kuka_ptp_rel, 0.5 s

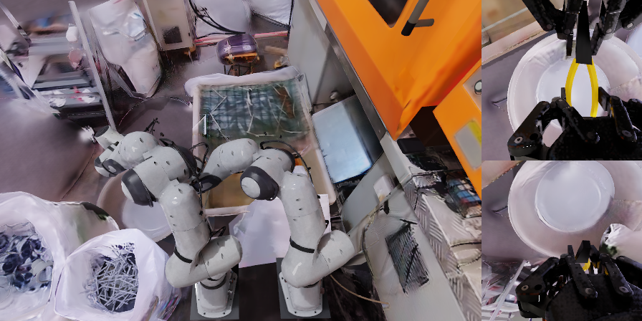R joints 26 43 31 -99 -35 164 4, 432 466 425, 17 47 -87, -94 35 0, 31. L joints 20 28 22 -107 -20 118 -19, 456 535 414, -9 -24 -97, -94 34 0, 53. Camera -187 46 1520, 55 1 -83, -1 -100 -3

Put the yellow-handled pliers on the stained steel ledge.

R: PTP_REL {A1 0.12, A2 -0.07, A3 -0.18, A4 -0.03, A5 0.26, A6 0.06, A7 -0.17}
R: GRIP(0.0)
L: PTP_REL {A1 0.16, A2 -0.04, A3 -0.09, A4 -0.04, A5 0.14, A6 0.00, A7 -0.01}
L: GRIP(85.4)
